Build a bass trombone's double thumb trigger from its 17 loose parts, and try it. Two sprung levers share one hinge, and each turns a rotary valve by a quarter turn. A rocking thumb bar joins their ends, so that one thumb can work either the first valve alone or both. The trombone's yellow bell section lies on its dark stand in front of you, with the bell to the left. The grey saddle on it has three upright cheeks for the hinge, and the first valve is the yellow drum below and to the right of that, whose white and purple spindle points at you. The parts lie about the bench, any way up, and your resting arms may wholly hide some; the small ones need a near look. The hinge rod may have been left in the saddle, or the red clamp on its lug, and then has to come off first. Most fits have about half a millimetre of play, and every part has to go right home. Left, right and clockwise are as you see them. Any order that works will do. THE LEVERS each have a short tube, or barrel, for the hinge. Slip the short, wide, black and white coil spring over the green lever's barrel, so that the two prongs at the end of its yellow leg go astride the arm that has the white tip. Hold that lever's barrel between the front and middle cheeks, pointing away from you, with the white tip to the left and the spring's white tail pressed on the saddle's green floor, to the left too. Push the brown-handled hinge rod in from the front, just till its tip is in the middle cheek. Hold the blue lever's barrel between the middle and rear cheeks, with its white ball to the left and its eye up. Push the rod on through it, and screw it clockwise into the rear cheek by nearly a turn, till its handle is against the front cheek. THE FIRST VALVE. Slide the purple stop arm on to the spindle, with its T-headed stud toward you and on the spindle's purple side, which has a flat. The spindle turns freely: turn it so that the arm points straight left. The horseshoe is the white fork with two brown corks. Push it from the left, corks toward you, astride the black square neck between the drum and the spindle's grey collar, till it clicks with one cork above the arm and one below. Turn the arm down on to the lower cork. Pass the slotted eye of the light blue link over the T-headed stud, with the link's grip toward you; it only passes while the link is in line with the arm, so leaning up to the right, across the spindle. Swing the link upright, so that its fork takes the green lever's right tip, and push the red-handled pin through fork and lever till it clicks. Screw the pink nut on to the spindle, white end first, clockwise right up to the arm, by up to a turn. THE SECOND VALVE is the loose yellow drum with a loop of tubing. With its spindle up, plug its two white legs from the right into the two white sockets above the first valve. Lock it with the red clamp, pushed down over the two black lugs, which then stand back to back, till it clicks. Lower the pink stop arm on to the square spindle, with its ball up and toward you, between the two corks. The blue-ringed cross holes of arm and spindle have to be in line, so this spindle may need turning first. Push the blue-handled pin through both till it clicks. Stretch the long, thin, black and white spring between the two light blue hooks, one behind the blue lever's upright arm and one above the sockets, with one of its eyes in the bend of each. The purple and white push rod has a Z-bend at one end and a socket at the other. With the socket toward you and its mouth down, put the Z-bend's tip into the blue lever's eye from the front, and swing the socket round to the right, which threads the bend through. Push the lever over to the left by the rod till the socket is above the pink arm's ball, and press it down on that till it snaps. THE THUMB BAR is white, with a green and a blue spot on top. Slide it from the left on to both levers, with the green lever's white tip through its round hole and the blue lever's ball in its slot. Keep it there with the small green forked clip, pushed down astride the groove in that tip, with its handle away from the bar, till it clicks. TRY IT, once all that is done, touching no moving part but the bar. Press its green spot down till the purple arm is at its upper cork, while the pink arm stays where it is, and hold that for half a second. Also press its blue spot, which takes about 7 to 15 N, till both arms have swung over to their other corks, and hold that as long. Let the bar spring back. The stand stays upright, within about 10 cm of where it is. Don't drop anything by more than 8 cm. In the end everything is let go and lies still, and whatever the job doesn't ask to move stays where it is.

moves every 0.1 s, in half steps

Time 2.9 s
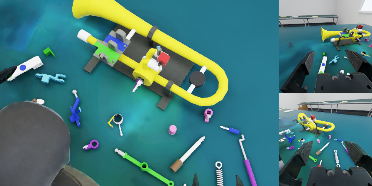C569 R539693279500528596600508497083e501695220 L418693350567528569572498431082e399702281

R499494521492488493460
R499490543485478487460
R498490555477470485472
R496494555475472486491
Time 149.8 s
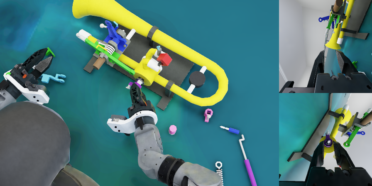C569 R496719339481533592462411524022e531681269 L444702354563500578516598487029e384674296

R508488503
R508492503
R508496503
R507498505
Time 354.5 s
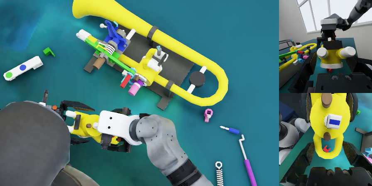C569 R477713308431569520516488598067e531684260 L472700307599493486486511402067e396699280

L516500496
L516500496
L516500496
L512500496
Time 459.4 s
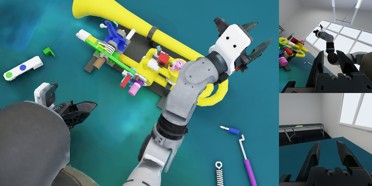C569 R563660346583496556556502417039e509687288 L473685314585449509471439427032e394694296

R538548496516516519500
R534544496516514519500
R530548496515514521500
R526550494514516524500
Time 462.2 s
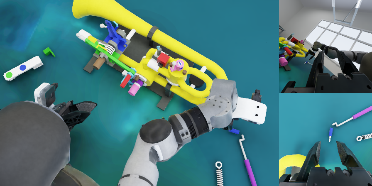C569 R558725318529595495474503403039e509680293 L473685314585449509471439427032e394694296

R509496496501504502500
R511498490497504499500
R513498489497504499500
R513494494498504496500
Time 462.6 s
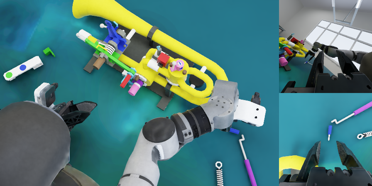C569 R556727317524597494473501404039e510678293 L473685314585449509471439427032e394694296

R515490495499504494500
R516486496499502494500
R516486496498502492500
R516486496498500492500
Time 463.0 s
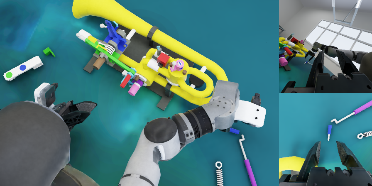C569 R556727317523597494472501404039e511678293 L473685314585449509471439427032e394694296

R517484498500502491500
R514488497501500493500
R510492497
R506496499
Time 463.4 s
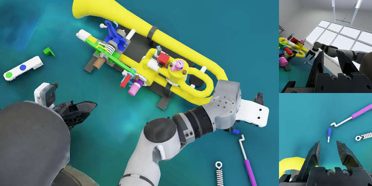C569 R558726316527596494472502404039e511678293 L473685314585449509471439427032e394694296

hold
hold
hold
hold
R503520496497508495486
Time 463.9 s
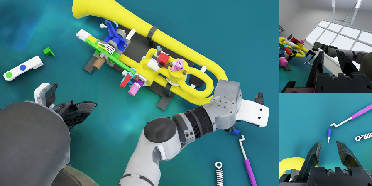C569 R559726316527596493471502404037e511678293 L473685314585449509471439427032e394694296

R505538493496514491486
R510544493495516489492
R510540493495512489500
R511534495496506493500
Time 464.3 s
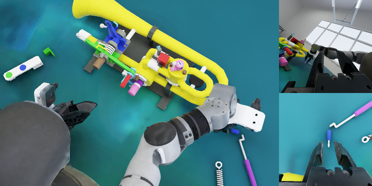C569 R559733315531595490464501407026e511681291 L473685314585449509471439427032e394694296

R513528494497504495500
R507516496
R501508497
R501502497497500499474
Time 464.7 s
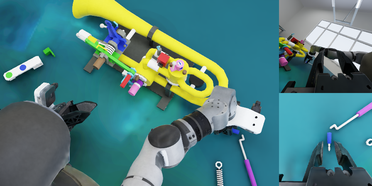C569 R561736315532594489463502407019e513681290 L473685314585449509471439427032e394694296

R501502497497500499474
R501502497497498499488
R501502497497500499492
R501502497498500501492
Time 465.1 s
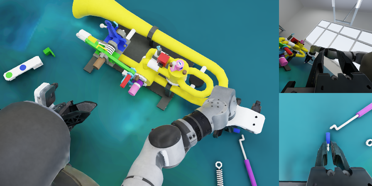C569 R561736315532594488463501407009e513681290 L473685314585449509471439427032e394694296

R499502498500500500492
R499478498
R499456498
R502438499
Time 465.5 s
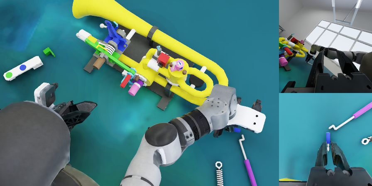C569 R561732315533594488463501407009e511681291 L473685314585449509471439427032e394694296

R504432503
R501456502
R499480503
R500492504
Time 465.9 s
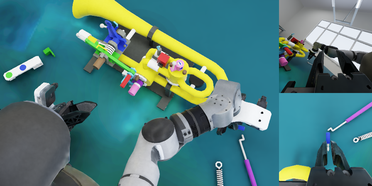C569 R561726314533594487463500407009e510679293 L473685314585449509471439427032e394694296

R499494507
R499494507
R500494509
R501494506
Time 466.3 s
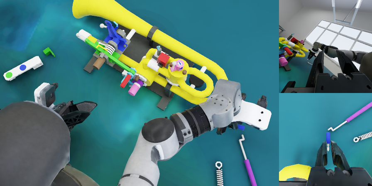C569 R561725314532594488463501407009e510679293 L473685314585449509471439427032e394694296

R500496504
hold
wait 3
R500464500
R500430500
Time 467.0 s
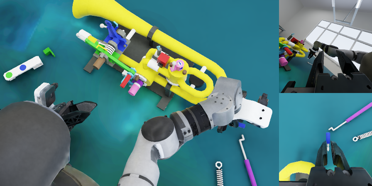C569 R561721315533594489463502407009e510677294 L473685314585449509471439427032e394694296

R502444499
R500480496
R499502494
R498502496
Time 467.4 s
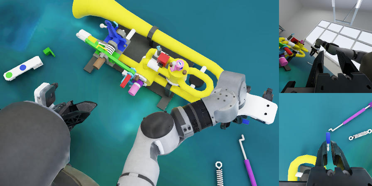C569 R561716315533594489463502407009e510675295 L473685314585449509471439427032e394694296

hold
R497504499
R498504501
hold
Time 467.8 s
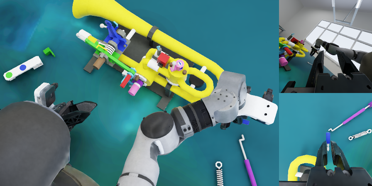C569 R561716315533594489463502407009e510675295 L473685314585449509471439427032e394694296

hold
hold
R502498499e500498500
R504490500504504498492e499494503
R511480499509508496492e496488506
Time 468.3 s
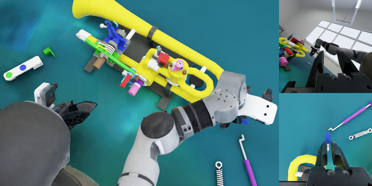C569 R561715315532594490462503408009e510674296 L473685314585449509471439427032e394694296

R518466496515514490492e491482509
R521458489517520489492e488476513
R520456481520524490492e485472514
R517456471521528492492e485466514
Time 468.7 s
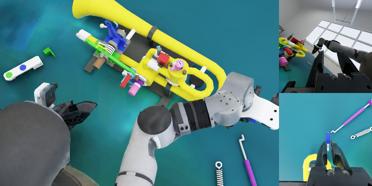C569 R564708314537593498452517414009e507670298 L473685314585449509471439427032e394694296

R510462462520530495492e480464514
R500472451517532498492e478460513
R487482444514534502492e475458513
R470496437513534507492e471458510
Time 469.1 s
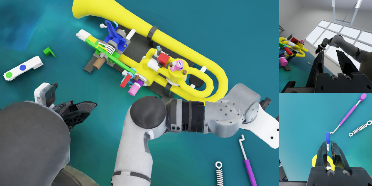C569 R564703307538593502436528428009e503662300 L473685314585449509471439427032e394694296

R455508433509532513492e470458508
R439518432507530519492e470456506
R423526436504526522492e468456503
R409532438502524526492e467458501
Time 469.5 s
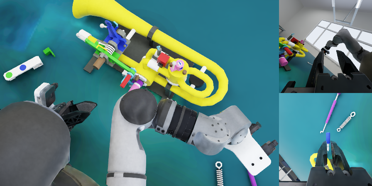C569 R552705297528596503421525444009e498654301 L473685314585449509471439427032e394694296

R397536442499520530492e466462499
R390534446496516531492e467464496
R385530450496512531492e469468496
R387526454495508530492e470470495
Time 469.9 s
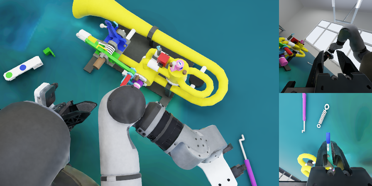C569 R534709288511599501412511453009e492647300 L473685314585449509471439427032e394694296

R394522457494504528492e474476493
R403518463493502526492e479480493
R418512470494500523492e484484495
R436508476496500518492e487490496
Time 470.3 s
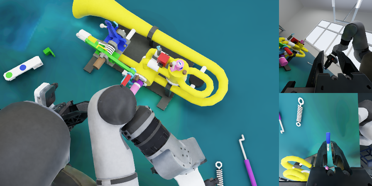C569 R518711282498600500410498456009e488643299 L473685314585449509471439427032e394694296

R458506483495498512492e492496497
R478506491496498506492e496500500
R487504493
R493504490
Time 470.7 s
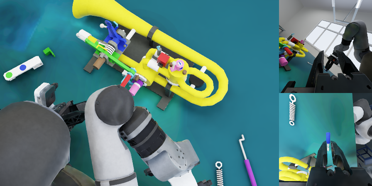C569 R515712282495600499411495455009e487642299 L473685314585449509471439427032e394694296

R494502492
R494502492
R495502494
R495502494
